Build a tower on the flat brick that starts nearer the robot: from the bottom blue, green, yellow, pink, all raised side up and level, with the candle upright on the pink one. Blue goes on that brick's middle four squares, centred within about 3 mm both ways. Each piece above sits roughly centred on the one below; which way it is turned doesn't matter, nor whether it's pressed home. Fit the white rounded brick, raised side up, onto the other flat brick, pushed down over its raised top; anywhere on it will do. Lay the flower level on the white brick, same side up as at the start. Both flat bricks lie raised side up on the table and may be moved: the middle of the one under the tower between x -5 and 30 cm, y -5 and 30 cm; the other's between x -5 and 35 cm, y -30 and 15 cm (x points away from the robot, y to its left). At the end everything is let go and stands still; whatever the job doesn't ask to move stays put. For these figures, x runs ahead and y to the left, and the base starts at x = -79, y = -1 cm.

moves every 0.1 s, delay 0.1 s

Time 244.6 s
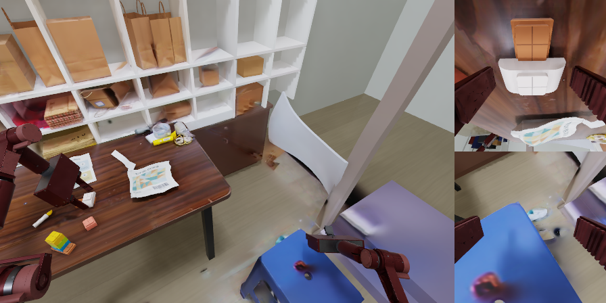C543 R597717355498579561600504498092e604655217 L373670369531595509474499597076e379625281 E500542

L500489500
L500489500501504502500
L500490500501509503500
L500494500501506502500
L500498501
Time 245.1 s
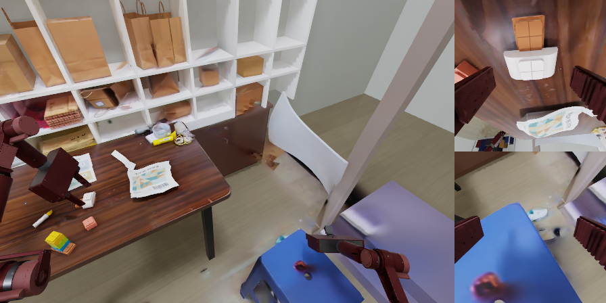C543 R597717355498579561600504498092e604655217 L373664369529595508482497598076e378623282 E500542

hold
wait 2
L498499498500503502500e498500498
L496496493503512506500e492503493
L498493485506523511500e486508484
L503495476506533514500e481511478
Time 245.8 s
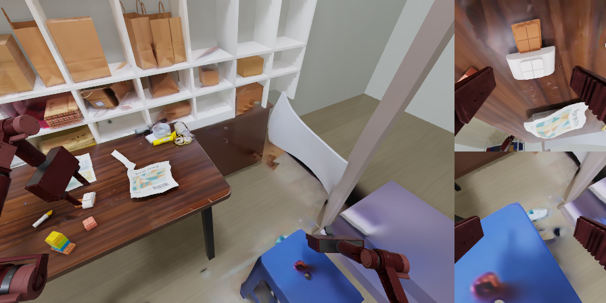C543 R597717355498579561600504498092e604655217 L372662366521597508500491600076e375624279 E500542

L512500469504540515500e479510475
L521506463501542514500e479509474
L526512460498540512500e481508476
L524514463497534509500e485506480
L515510474497521505500e491503487
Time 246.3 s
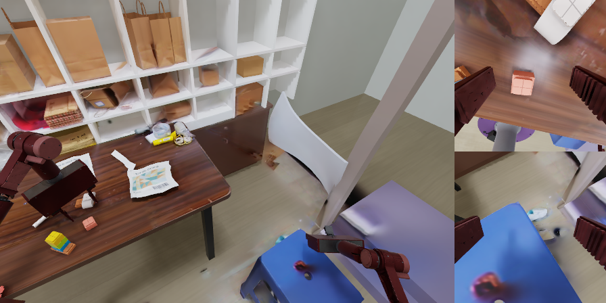C543 R597717355498579561600504498092e604655217 L383665348502600502568497573076e366628268 E500542

L505505489498508502500e496501495
L500501498
hold
hold
hold
L500503500500499500468
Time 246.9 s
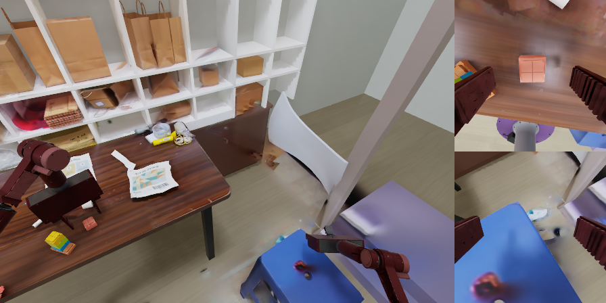C543 R597717355498579561600504498092e604655217 L384667345500600500573500568076e365629266 E500542

L500506500500499500468
L500507501500500500488
L501507500
L500508500
L500510500
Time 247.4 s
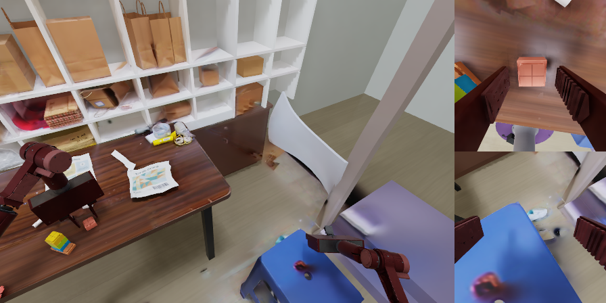C543 R597717355498579561600504498092e604655217 L384670346501600500573500568046e365630265 E500542

L500511500
L500511500
L500508499
L500505499
L500503500
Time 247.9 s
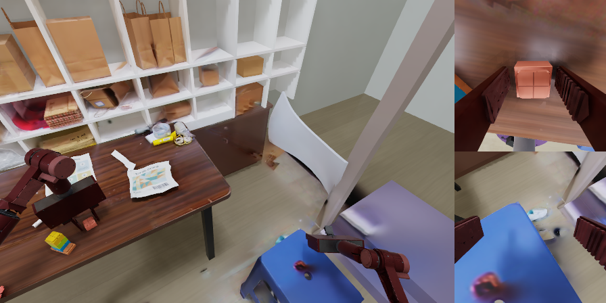C543 R597717355498579561600504498092e604655217 L384674345500600500573500568045e365631263 E500542

hold
L500500500500500500480
L500500500500500500480
L500500500500500500492
L500500500501500500495
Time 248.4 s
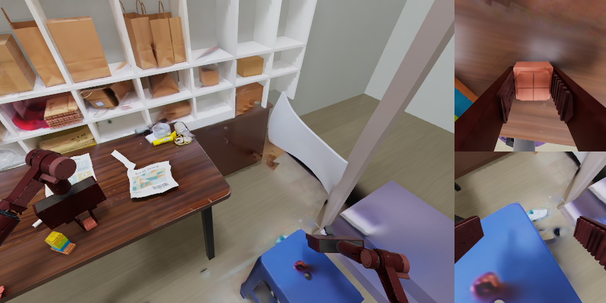C543 R597717355498579561600504498092e604655217 L384674346500600500573500568031e365631263 E500542

L500500500500500500495
L500501500500500500495
L500497500500500500505
L499494500
L500491501500495503500
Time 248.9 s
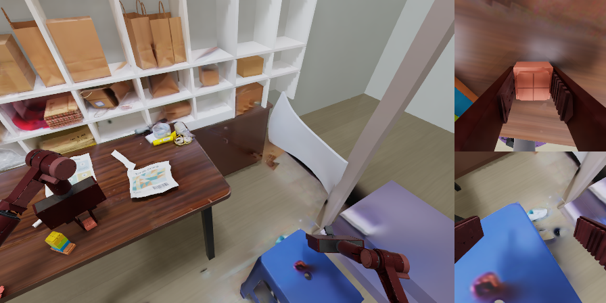C543 R597717355498579561600504498092e604655217 L384674345500600500573500568031e365631264 E500542

L500489500499491505500
L500488500499488507500
L499487501498485509500
L500487501498484509500
L501487501498484509500
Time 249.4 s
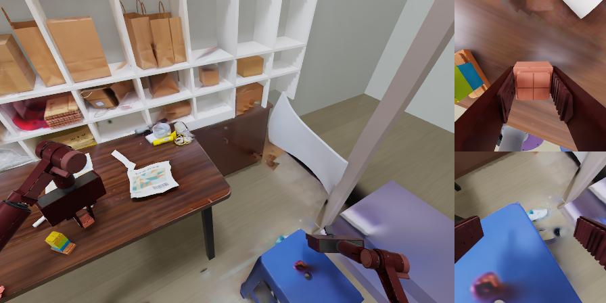C543 R597717355498579561600504498092e604655217 L383668345487599495553511584031e369629269 E500542

L501493500499491505500
L501498501
hold
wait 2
L499496499e496498500
L497489497501497501500e487492501
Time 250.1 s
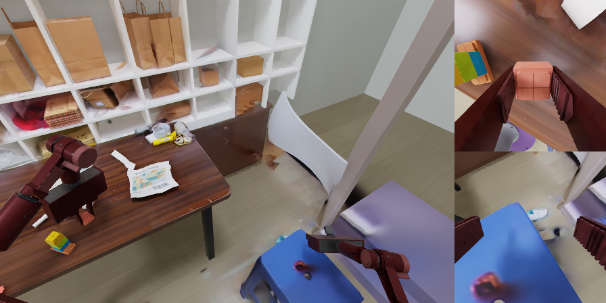C543 R597717355498579561600504498092e604655217 L384666345483598493546514588031e370627272 E500542

L493482493502494503500e475485500
L490477486502493504500e466479499
L488477479500492504500e462475497
L487480473498491505500e463473496
L487485471497492505500e467475494
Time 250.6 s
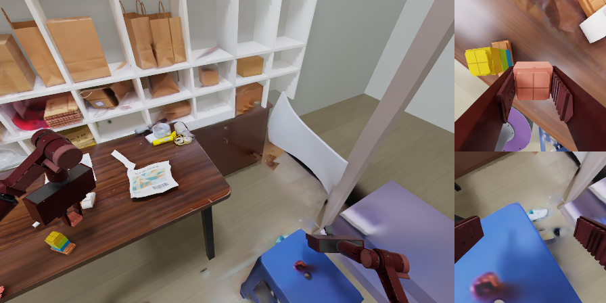C543 R597717355498579561600504498092e604655217 L380655336478597491531516594031e357618271 E500542

L489490474497494504500e474480493
L492494483498496503500e484487495
L496498493e493495498
L499499499
hold
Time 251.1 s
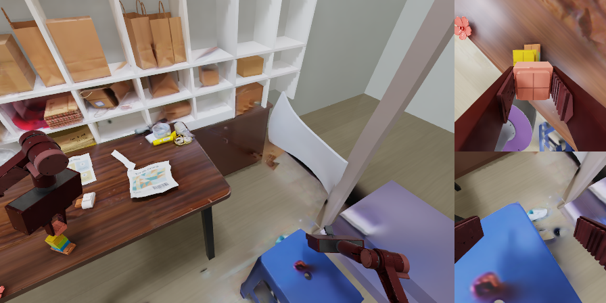C543 R597717355498579561600504498092e604655217 L376652329475596486525520595031e348611269 E500542

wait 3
L499501499501500499500
L499502498
L498503498
L498503499500500499500e490491497
L498502499e488488497
